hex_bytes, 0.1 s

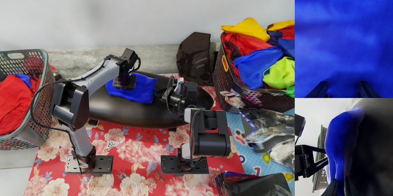R 43 724 499, -80 24 55, 35 93 11, 9. L -103 739 540, 2 96 28, 99 1 -12, 34. Camera 1046, 0 84 54, 100 0 0

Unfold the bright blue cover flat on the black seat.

7FD81E8007AC7F27E5FFF800800800800800800A75
